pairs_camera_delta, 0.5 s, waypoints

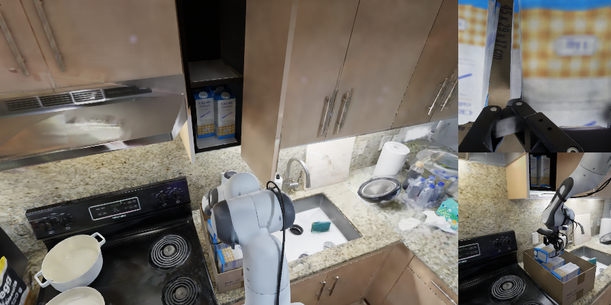R -3 355 1292, -4 77 63, -48 -57 66, 67. Camera 1198, -1 -82 -57

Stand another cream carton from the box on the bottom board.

position x=-49 y=-74 z=-91 rotation rx=+28.6 ry=-24.3 rz=-2.9 grip=-39
